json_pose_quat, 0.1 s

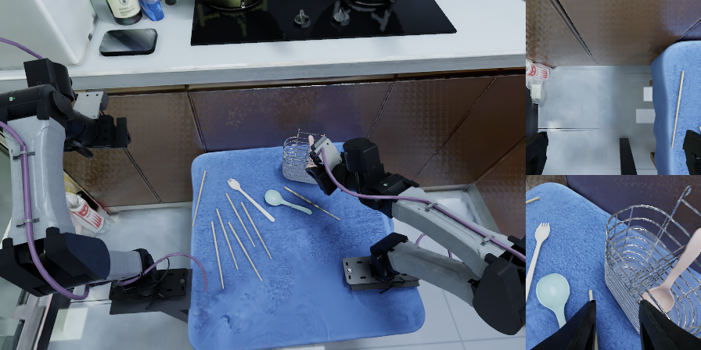R 252 -147 160, 65 51 -57, 66 -75 8, 28. L 274 357 296, 45 1 -89, 1 -100 -1, 90. Camera -186 10 840, 53 -2 -85, -6 -100 -1
{"right": {"position": [0.252, -0.147, 0.160], "rotation": [0.130, -0.821, -0.332, -0.445], "gripper": 0.028}, "left": {"position": [0.274, 0.357, 0.296], "rotation": [0.004, -0.972, -0.005, -0.233], "gripper": 0.090}}

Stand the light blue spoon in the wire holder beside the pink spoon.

{"right": {"position": [0.213, -0.135, 0.077], "rotation": [0.131, -0.816, -0.463, -0.320], "gripper": 0.029}}
